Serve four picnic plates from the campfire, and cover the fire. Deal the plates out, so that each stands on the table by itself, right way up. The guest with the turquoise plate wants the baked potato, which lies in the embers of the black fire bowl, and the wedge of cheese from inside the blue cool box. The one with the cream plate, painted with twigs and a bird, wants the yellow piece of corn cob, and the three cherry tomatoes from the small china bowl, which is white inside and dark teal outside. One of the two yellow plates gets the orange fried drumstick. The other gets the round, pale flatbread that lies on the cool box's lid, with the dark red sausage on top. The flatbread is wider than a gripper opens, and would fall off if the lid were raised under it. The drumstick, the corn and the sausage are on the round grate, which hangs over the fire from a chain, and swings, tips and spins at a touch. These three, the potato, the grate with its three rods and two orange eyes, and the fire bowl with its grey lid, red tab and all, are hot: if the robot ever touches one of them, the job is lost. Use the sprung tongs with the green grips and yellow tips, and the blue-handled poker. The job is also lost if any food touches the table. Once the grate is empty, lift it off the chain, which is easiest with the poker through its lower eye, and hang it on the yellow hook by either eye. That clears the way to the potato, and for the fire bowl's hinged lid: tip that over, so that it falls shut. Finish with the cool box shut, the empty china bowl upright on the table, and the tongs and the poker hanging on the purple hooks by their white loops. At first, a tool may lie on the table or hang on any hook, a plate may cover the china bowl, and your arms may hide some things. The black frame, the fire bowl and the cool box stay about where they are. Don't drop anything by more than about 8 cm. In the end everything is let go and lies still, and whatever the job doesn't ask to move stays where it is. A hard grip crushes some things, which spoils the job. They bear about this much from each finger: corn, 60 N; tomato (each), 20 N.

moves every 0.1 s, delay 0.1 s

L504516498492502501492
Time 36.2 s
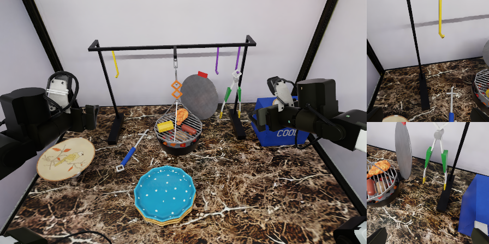C540 R560602383465546582592500539093 L423588376508525596599508489093

L507532497484504501492
L513552498473506503485
L516564499466506503491
L520569500463507503485
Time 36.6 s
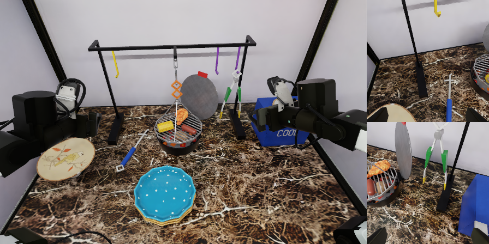C540 R560602383465546582592500539093 L425599376511541591598509484080

L521570501463507503491
L521573499463507503485
L520572500463507504490
L519567501464506504484
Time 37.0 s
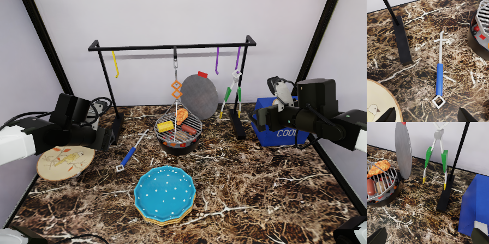C540 R560602383465546582592500539093 L431624377513574566596507473063

L518563503465506504490
L516548509474504502490
L514537514482503501500
L508526512490501500500
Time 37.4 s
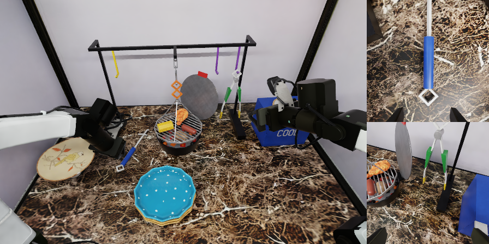C540 R560602383465546582592500539093 L436646378510593535594502467048

L504521511495500500500
L500511508
L500503508
L501497508
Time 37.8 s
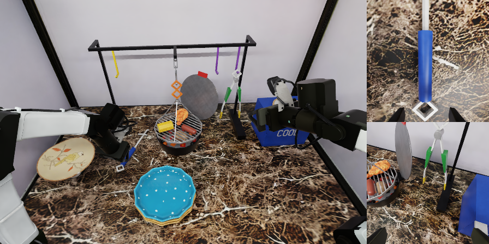C540 R560602383465546582592500539093 L437654380509596527594500467047

L501496507
L501496506
L501496506
L501496505
L501496505
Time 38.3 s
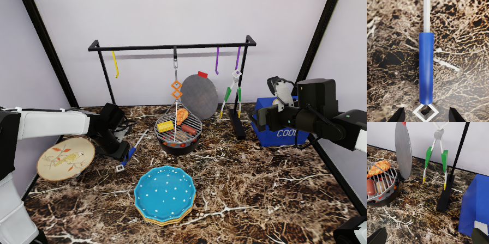C540 R560602383465546582592500539093 L437654380510596528594500467047

L501497504
L501499502
hold
hold
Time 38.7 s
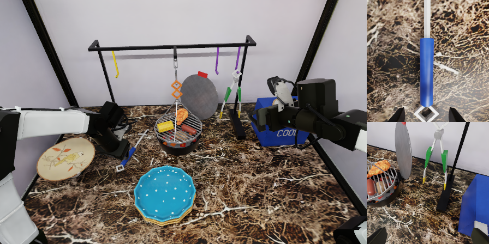C540 R560602383465546582592500539093 L438653382510595529594500467047

hold
L501508503
L502516506
L503521508
L503523508
L502520508
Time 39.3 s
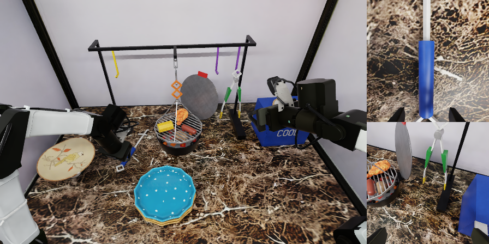C540 R560602383465546582592500539093 L438657383510595528594500467047

L502519507
L500514504
L500509500
L499505497500500500494
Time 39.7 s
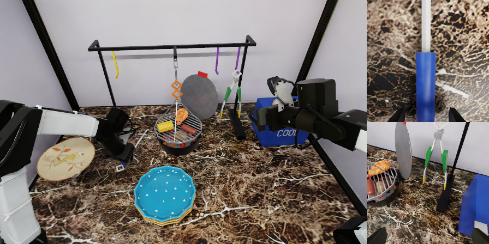C540 R560602383465546582592500539093 L439662386510595529594500467047

L498503496500500501494
L497504495499500501488
L497504494499500501488
L497504494499500501488
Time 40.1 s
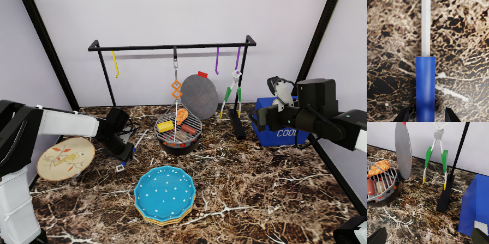C540 R560602383465546582592500539093 L440662387511595530594500467036

L498503495499500501488
L499500498500500500488
L500498500501500500488
L500498500501500500489
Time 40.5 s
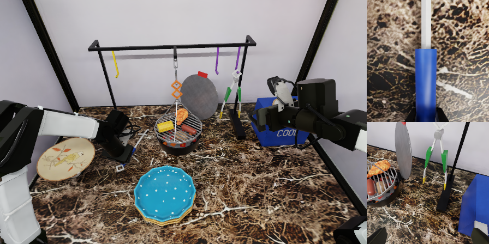C540 R560602383465546582592500539093 L439663385510595529594500467020

L500498500500500500490
L500498500500500500494
L500498500500500500494
L500490500500500500494
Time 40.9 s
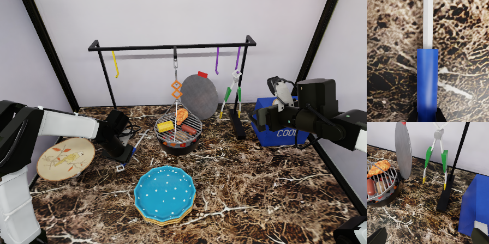C540 R560602383465546582592500539093 L439663385510595529594500467018

L500483500500500500504
L500473500
L501464501
L503466505
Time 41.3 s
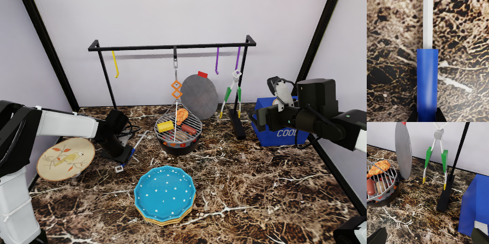C540 R560602383465546582592500539093 L438662384509596527594500467018

L503473506
L501484504
L501491502
L502491503
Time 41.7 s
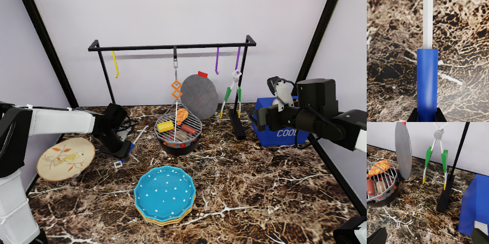C540 R560602383465546582592500539093 L438657384510596528594500467018

L502490505
L502490505
L502491505
L502494503
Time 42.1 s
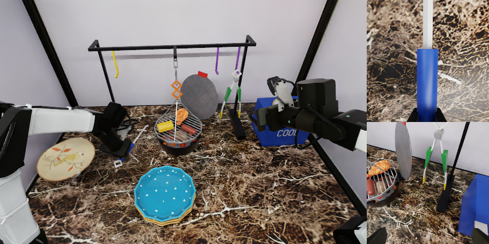C540 R560602383465546582592500539093 L439655385510596528594500467018

L500497501
hold
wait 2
L498491493497501501500
L496482487494502502500
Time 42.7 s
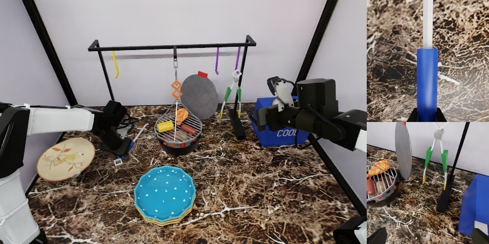C540 R560602383465546582592500539093 L439654385510595529594500467018

L494464482494505502500
L494451480495509501500
L486452466495515501500
L478460454493521501500
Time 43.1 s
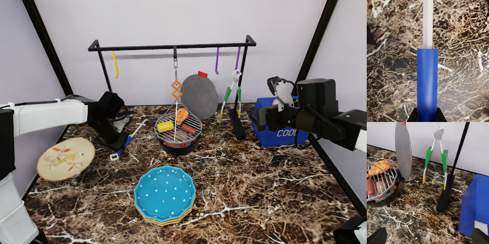C540 R560602383465546582592500539093 L438642383511596527593500463018

L472475447491522502500
L472487445490522503500
L476499447488521503500
L477504447488521503500
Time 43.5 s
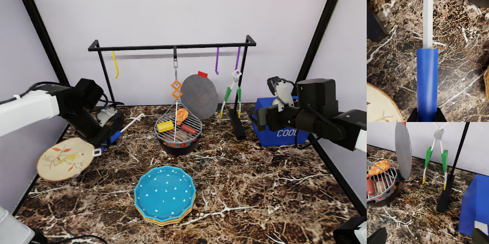C540 R560602383465546582592500539093 L431628372515595526585501448018

L478502449488521503500
L481503454490519502500
L481501454490521502500
L481503452489522501500
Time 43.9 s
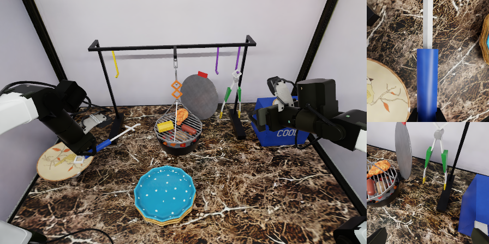C540 R560602383465546582592500539093 L424624360516597520575501434018

L484506459489519501500
L485507458489520501500
L485507456489522501500
L483509454488525502500
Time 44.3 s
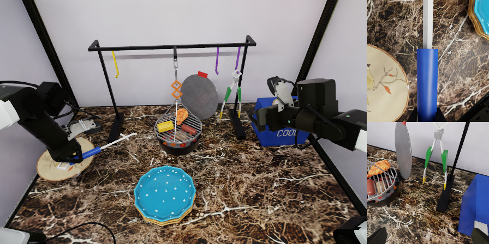C540 R560602383465546582592500539093 L418621351517597515563501423018

L483510453488526502500
L485513456488527502500
L487516458487527502500
L489518463487527502500
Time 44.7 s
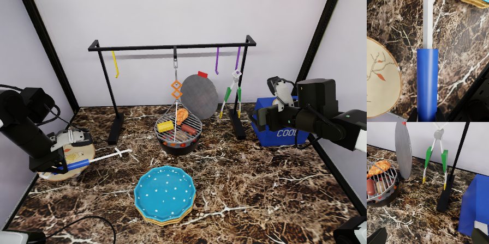C540 R560602383465546582592500539093 L412620341515598509546501411018

L491520466488526501500
L494523472489526502500
L495526477490525502500
L498528482490525503500
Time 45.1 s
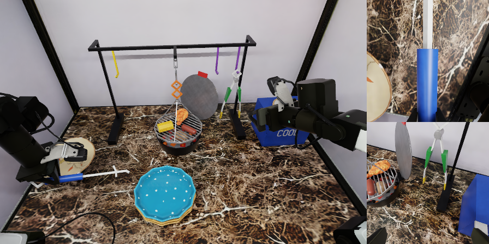C540 R560602383465546582592500539093 L409623334514599502525499403018

L499531485490524503500
L502535491491524503500
L506538495491525503500
L511542501491526503500
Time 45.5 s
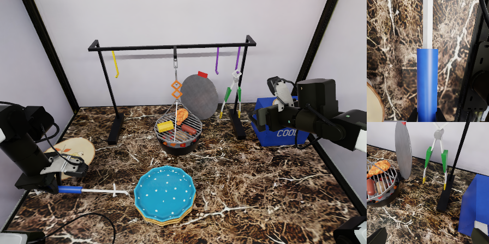C540 R560602383465546582592500539093 L408629331511599496504495400018

L513545505490525503500
L514546506491523503500
L514547505491521502500
L510546500492514502500
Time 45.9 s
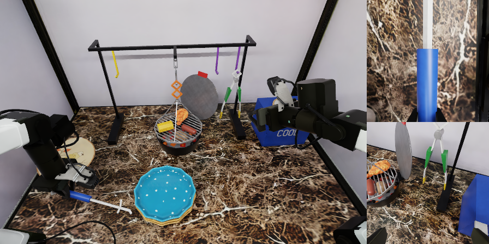C540 R560602383465546582592500539093 L412640334507599489481490402018

L506545496493508501500
L502541492493504501500
L500537491494502501500
L500534491494502501500
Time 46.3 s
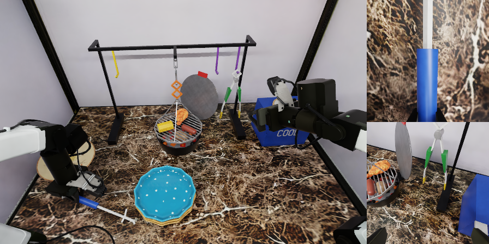C540 R560602383465546582592500539093 L414650336505599486474488404018

L500533490494502501500
L499531484491502502500
L498530480489502502500
L496525479489502503500
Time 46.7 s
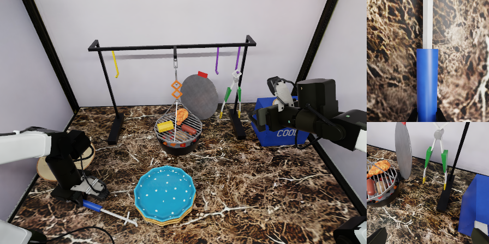C540 R560602383465546582592500539093 L415656336507599486474488404018

L495520480490502504500
L495515481491502504529
L495513482492502504529
L495512482491502504523
